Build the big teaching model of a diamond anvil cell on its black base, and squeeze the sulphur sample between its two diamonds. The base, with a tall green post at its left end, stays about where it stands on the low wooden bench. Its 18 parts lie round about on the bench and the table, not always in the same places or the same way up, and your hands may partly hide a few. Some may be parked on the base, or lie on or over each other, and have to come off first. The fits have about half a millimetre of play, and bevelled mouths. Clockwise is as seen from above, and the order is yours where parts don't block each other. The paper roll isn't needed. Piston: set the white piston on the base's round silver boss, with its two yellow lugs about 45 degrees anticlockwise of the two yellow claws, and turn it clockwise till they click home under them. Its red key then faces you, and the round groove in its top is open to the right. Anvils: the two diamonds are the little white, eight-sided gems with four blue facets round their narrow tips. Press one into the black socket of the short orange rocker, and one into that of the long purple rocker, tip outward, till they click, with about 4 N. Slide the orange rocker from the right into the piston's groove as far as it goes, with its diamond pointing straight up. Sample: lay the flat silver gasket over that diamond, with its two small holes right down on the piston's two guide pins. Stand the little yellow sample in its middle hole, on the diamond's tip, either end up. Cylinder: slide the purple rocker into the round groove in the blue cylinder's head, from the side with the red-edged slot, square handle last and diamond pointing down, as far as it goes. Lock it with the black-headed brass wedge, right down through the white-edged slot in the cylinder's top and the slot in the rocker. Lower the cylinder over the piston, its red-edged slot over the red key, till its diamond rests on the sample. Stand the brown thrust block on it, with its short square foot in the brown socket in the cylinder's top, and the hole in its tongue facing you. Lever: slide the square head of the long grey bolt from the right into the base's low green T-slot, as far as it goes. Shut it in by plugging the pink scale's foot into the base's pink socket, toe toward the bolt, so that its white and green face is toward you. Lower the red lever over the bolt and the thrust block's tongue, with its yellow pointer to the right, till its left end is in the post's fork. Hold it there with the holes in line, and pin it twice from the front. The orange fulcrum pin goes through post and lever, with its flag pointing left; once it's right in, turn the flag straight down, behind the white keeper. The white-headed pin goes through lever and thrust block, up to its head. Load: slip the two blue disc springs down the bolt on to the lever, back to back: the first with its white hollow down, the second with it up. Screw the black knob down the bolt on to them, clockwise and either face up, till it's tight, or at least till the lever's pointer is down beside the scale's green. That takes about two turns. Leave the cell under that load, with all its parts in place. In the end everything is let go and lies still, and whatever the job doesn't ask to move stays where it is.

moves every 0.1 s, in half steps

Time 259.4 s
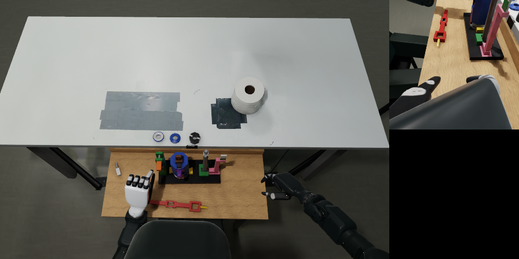C564 R563769318414551503503499600035e616708249 L464758331570498571502400495039e428777241

hold
hold
hold
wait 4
L508500510498500500500
L515500517
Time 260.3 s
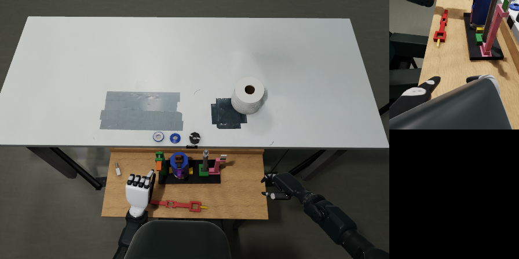C564 R563769318414551503503499600035e616708249 L465759332571499570502400496039e429777241

L519496519498500500500
L517494517
L511496512
L509498512498500500500
L509498512
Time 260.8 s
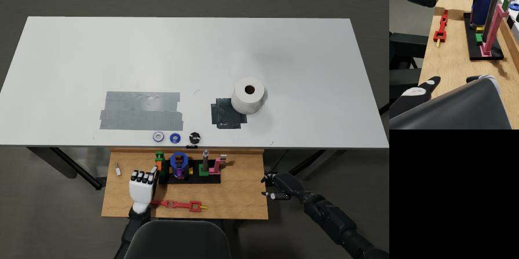C564 R563769318414551503503499600035e616708249 L468759335572500570502400498039e431777244

L509496512
L511496512e520500509
L506496508e518500503
L502496504
hold
